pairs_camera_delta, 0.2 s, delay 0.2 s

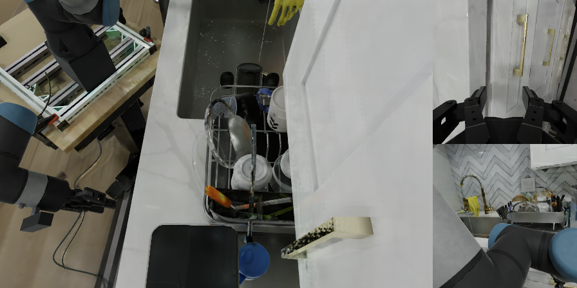R -286 159 723, 64 36 68, -77 31 55, 50. Camera 951, -1 -46 -89

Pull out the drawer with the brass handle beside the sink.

position x=+8 y=+80 z=+74 rotation rx=+1.8 ry=+1.8 rz=+2.1
